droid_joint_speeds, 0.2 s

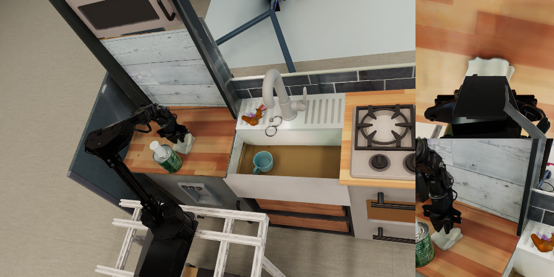R joints 23 15 27 0 47 6, 277 112 35, 2 0 -100, 27 -96 1, 18. Camera -152 -516 860, 41 49 -77, 31 -87 -38

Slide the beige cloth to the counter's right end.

[0.02, 0.04, 0.05, 0.00, -0.09, 0.02, 0.65]
